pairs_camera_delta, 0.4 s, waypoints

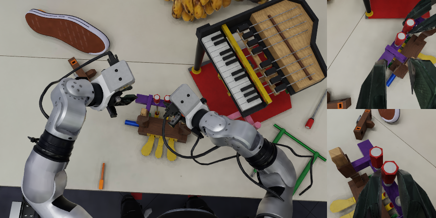R 14 -20 819, -63 -39 67, 67 -71 22, 16. L -73 -38 762, 63 -7 78, 43 86 -28, 23. Camera 933, 0 -31 -95

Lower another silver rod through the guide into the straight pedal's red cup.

R: position x=-1 y=-4 z=-7 rotation rx=+0.7 ry=-1.2 rz=+0.4 grip=-16 | L: rotation rx=+0.0 ry=-0.1 rz=+0.0 grip=-1
